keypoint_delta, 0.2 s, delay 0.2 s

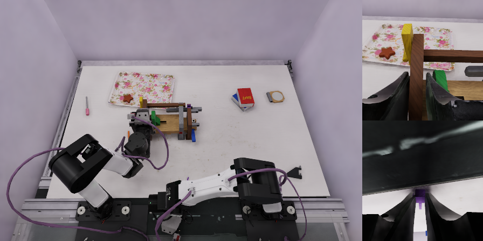R 11 939 247, 5 98 21, -95 -2 31, 11. L -141 810 532, -4 -6 100, 100 -2 4, 23. Camera 952, 0 85 53, 100 0 0

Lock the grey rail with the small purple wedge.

R502474503497498505518499499 L498512461498510501507507502
